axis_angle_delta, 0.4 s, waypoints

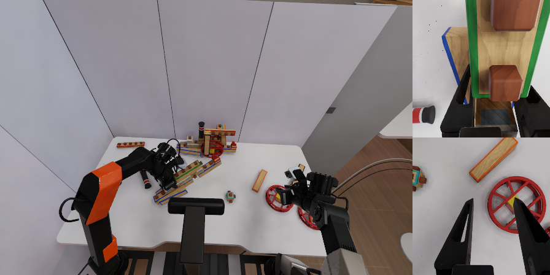R 239 -330 184, 69 17 -70, 26 -97 2, 39. L 283 115 104, 11 -33 -94, -86 -50 8, 31. Camera -100 -13 808, 70 -1 -72, 3 -100 4

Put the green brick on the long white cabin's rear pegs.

right position: -0.1 0.0 -0.2; rotation: 0.32 0.94 -0.12 1.0; gripper: 3.9
left position: -0.8 2.0 -1.4; rotation: 0.76 0.12 -0.64 17.5; gripper: 0.0
